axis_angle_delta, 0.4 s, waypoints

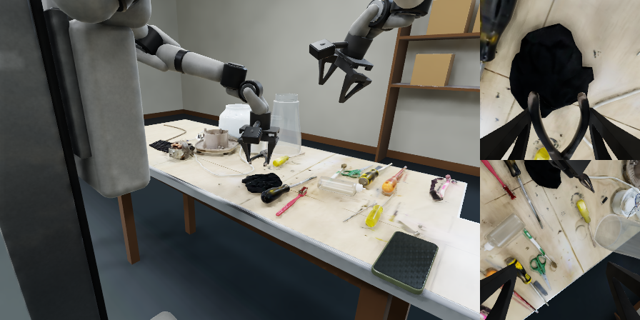R 475 -209 272, 6 42 -91, 37 84 41, 89. L 368 -62 75, -2 0 -100, -46 89 1, 55. Camera -205 -538 337, 68 65 -34, 69 -72 0

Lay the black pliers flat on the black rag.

right position: 0.0 0.0 0.0; rotation: -0.42 -0.73 0.54 0.1; gripper: 9.0
left position: -4.8 -2.6 -0.4; rotation: -0.01 -0.07 -1.00 11.5; gripper: 4.2
